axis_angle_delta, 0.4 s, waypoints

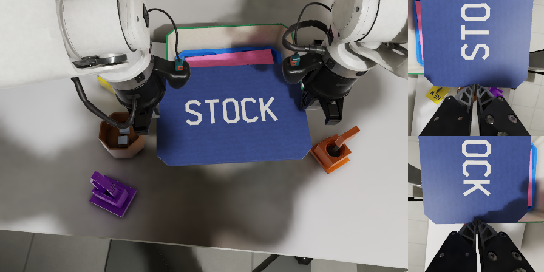R 414 -146 202, -2 13 -99, 99 13 0, 0. L 376 129 202, 2 -13 -99, -99 -16 0, 0. Camera 88 12 787, 39 4 -92, 9 -100 0

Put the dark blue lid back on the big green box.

right position: 7.7 0.6 -0.5; rotation: 0.79 0.27 0.54 0.9
left position: 8.0 -0.4 -0.5; rotation: -0.92 -0.22 -0.32 1.0
